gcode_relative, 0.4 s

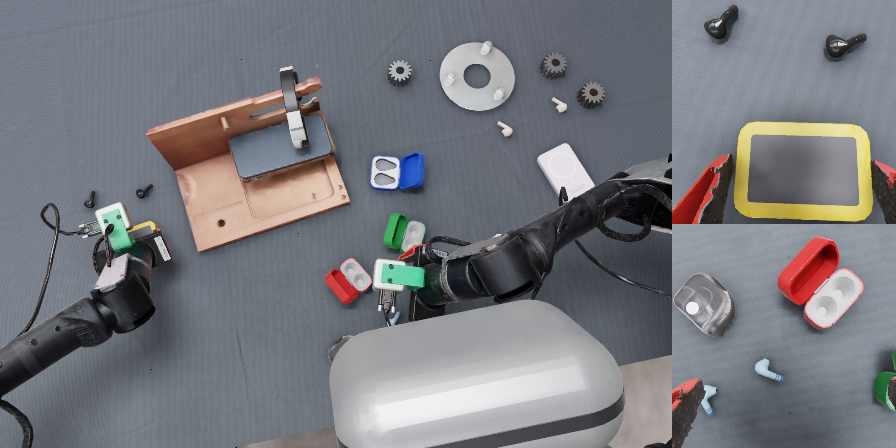R 265 -36 102, 10 44 -89, 95 -32 -6, 98. L 452 362 31, 58 10 -81, 15 -99 -1, 70. Camera 165 84 1024, 24 -5 -97, -21 -98 0

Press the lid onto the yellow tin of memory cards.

T1 G91 G1 X0.0 Y0.0 Z0.0 A0.0 B0.0 C0.0 S98.6
T2 G91 G1 X-0.4 Y-1.2 Z-3.5 A-0.3 B0.3 C0.1 S28.7
